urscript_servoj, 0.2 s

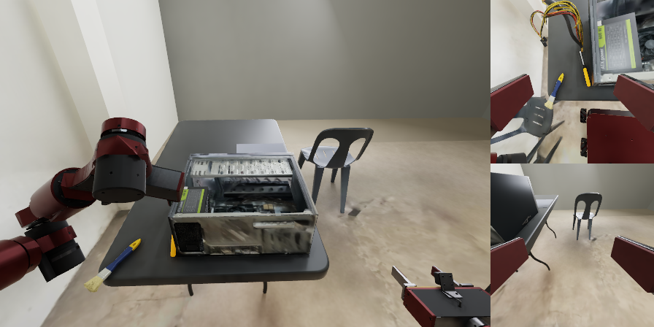R joints 80 -71 -72 -135 26 58 1, 427 -415 110, 94 1 -35, 1 -100 -1, 92. L joints -150 -90 155 -118 -30 139 -74, 536 239 262, 51 22 -83, 0 -97 -26, 92. Torso joints 463. Base. Camera 87 1 643, 85 0 -53, 0 -100 0
servoj([1.3883, -1.2427, -1.2579, -2.3591, 0.4502, 1.0128, 0.0221]) # right
rq_move(0) # right
servoj([-2.6216, -1.5770, 2.7055, -2.0524, -0.5276, 2.4274, -1.2847]) # left
rq_move(1) # left
set_torso([0.463])
set_base([0.000, 0.000, 0.0000])

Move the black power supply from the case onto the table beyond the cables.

set_base([0.009, -0.005, 0.0000])
